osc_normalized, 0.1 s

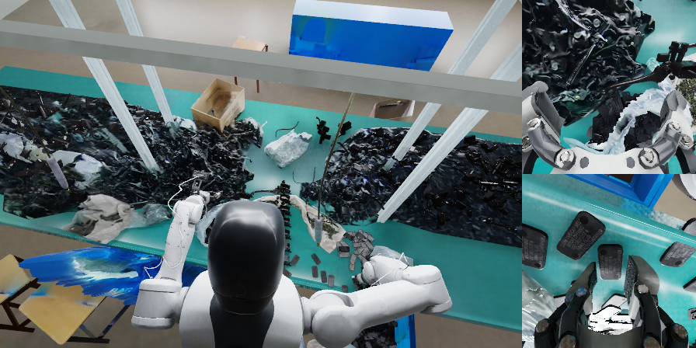R 218 -506 12, 0 1 -100, -20 98 1, 34. L 554 243 223, 79 -12 -60, -15 -99 0, 120. Camera -102 -49 1362, 56 3 -83, 7 -100 1

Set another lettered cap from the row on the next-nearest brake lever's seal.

[-0.004, 0.001, 0.001, 0.000, 0.006, -0.001, 0.74, 0.000, 0.000, 0.000, 0.000, 0.000, 0.000, -1.00]
